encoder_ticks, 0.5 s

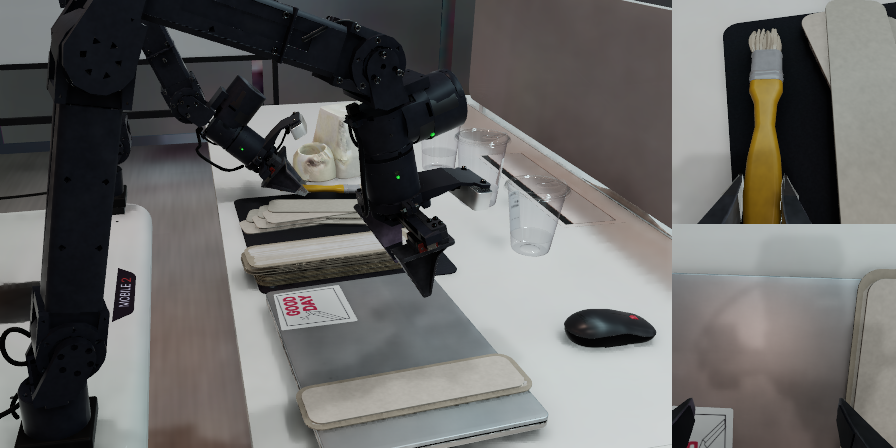R joints 13 100 82 -55 3 9, 375 -215 105, 24 2 -97, 9 -100 0, 80. L joints 0 83 18 27 7 7, 333 283 23, 76 -12 -64, -16 -99 0, 22. Camera 143 -899 475, 19 90 -40, 98 -21 0
2199,3186,2977,1418,2077,2146,80,2050,2995,2254,2357,2124,2128,22

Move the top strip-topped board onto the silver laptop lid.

2199,3186,2977,1418,2077,2146,80,2055,3080,2226,2502,2129,2119,0
